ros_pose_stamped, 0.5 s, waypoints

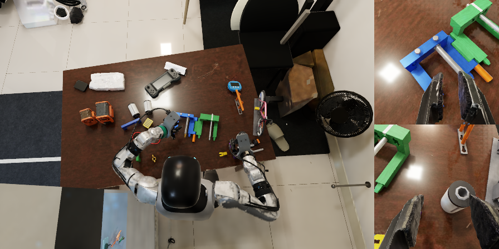R 252 -255 78, 84 10 -54, 18 -98 9, 56. L 314 44 99, 46 -62 -63, -80 -60 0, 20. Camera 1 -12 1078, 31 2 -95, 1 -100 -1
right_pose: {position: {x: 0.2517, y: -0.2548, z: 0.0780}, orientation: {x: -0.870, y: -0.103, z: -0.482, w: 0.003}}
right_gripper: {position: 0.0555}
left_pose: {position: {x: 0.3143, y: 0.0443, z: 0.0991}, orientation: {x: 0.809, y: -0.403, z: 0.382, w: 0.193}}
left_gripper: {position: 0.0199}

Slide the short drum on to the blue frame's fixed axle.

right_pose: {position: {x: 0.2489, y: -0.2803, z: 0.0835}, orientation: {x: -0.878, y: -0.098, z: -0.466, w: 0.039}}
right_gripper: {position: 0.0557}
left_pose: {position: {x: 0.3143, y: 0.0443, z: 0.0990}, orientation: {x: 0.809, y: -0.403, z: 0.381, w: 0.194}}
left_gripper: {position: 0.0205}
